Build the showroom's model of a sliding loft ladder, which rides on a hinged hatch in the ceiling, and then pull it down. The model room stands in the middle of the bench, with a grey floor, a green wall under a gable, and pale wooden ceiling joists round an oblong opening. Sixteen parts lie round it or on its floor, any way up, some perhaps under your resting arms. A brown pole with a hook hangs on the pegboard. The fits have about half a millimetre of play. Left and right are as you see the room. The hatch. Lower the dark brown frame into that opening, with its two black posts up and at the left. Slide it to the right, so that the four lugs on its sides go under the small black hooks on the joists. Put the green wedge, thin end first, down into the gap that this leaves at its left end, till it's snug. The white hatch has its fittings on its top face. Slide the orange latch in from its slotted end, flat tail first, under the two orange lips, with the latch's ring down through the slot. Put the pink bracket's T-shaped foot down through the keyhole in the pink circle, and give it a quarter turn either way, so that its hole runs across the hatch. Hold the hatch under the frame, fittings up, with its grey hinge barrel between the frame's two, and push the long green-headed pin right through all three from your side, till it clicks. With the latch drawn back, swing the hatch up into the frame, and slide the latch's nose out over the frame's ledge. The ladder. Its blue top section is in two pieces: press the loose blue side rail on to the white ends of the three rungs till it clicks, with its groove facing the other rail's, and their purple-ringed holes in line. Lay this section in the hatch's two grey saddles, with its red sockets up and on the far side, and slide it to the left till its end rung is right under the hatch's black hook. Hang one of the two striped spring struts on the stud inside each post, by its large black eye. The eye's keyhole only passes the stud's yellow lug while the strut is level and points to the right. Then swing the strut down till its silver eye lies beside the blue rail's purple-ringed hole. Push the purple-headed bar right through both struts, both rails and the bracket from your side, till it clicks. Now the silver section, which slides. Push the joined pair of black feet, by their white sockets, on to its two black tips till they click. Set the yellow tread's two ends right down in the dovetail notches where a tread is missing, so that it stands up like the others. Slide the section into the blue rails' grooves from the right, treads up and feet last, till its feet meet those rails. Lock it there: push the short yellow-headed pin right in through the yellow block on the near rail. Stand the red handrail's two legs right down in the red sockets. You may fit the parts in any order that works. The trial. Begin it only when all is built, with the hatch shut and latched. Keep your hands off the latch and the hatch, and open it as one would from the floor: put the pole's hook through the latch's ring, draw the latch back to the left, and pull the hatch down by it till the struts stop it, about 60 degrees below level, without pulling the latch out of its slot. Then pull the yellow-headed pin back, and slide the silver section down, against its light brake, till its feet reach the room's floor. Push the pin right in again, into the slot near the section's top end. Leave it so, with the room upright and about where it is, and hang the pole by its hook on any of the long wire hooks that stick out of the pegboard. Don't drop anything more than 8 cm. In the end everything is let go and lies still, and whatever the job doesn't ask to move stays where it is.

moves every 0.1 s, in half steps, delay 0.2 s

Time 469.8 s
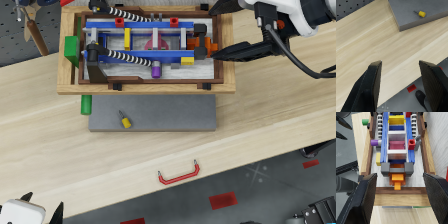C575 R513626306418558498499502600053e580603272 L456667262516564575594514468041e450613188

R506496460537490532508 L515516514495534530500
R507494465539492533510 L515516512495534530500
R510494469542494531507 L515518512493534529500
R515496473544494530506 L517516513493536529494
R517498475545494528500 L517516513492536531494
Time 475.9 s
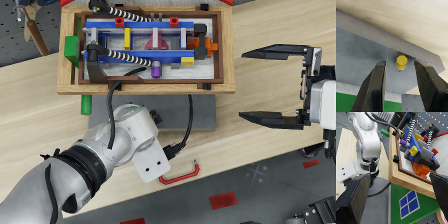C575 R521632292402516510501450586068e593617251 L482691296485595529412501452031e464623251

L499504496
L499504496
hold
hold
hold
hold
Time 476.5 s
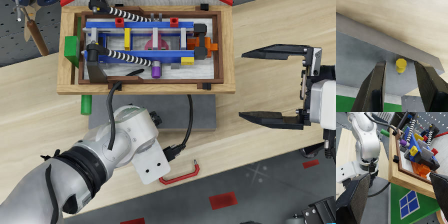C575 R521632292402516510501450586068e593617251 L482691295485595529412501453031e464623251

L500500500500500500470
L500500500500500500470
L500500500500500500484
L500500500500500500491
L500500500500500500491
L500500500500500500491
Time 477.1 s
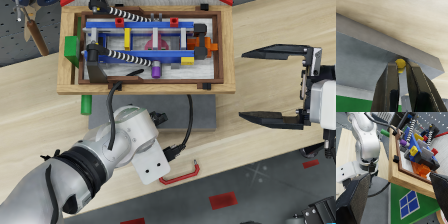C575 R521632292402516510501450586068e593617251 L482691295485595529412501453010e463623251

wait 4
L500484498
L501470494
L506458493
L512452495
L525446492508504485491
L536440489513508472491
L545430476519514466491
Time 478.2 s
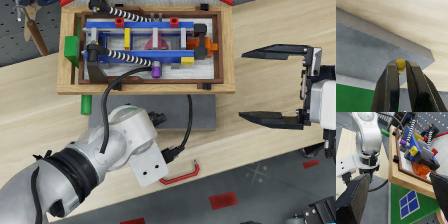C575 R521632292402516510501450586068e593617251 L482684293486594530411502454010e458620248

L552422468521520464491
L559410461524522463491
L565402463526520463491
L568396470524520461491
L568390476522520460491
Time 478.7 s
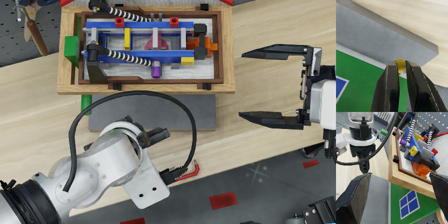C575 R521632292402516510501450586068e593617251 L488670287509591541410525464010e449614240

L564388477522522462491
L560388474521524464491
L555390477521528466491
L552392480521530468491
L544404515511526466491
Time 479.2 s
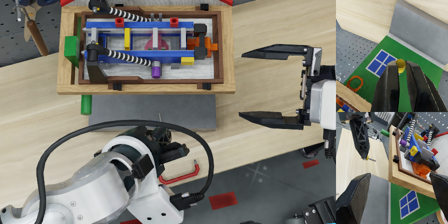C575 R521632292402516510501450586068e593617251 L501645281541574553418555486010e443606234

L537414549503520466491
L520448551498510477491
L506478534497502487491
L499494520497500495491
L500492516
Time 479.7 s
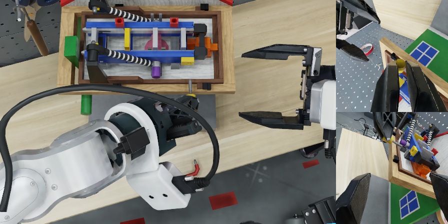C575 R521632292402516510501450586068e593617251 L507631287560563549428569500010e443602236

L502494509
L501496504
L501496502
L501496502
L501494502
